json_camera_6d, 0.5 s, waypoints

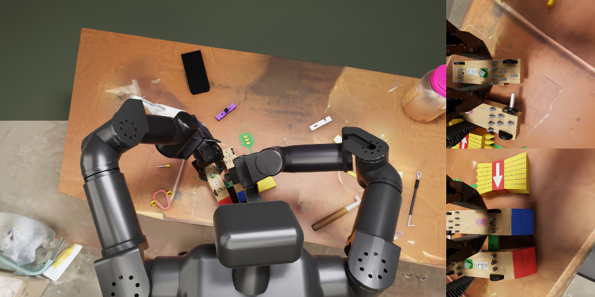R 48 91 1313, -9 8 99, -94 33 -12, 46. L -40 92 1307, 11 53 84, 89 -42 15, 46. Camera 1315, 1 -32 -95
{"right": {"position": [0.048, 0.091, 1.313], "rotation": [0.333, 0.942, -0.048, -0.938, 0.326, -0.116], "gripper": 0.046}, "left": {"position": [-0.040, 0.092, 1.307], "rotation": [-0.437, -0.731, 0.524, 0.893, -0.423, 0.154], "gripper": 0.046}}

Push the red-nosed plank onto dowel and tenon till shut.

{"right": {"position": [0.048, 0.090, 1.313], "rotation": [0.331, 0.942, -0.046, -0.939, 0.325, -0.115], "gripper": 0.000}, "left": {"position": [-0.040, 0.086, 1.308], "rotation": [-0.437, -0.731, 0.524, 0.893, -0.425, 0.151], "gripper": 0.000}}
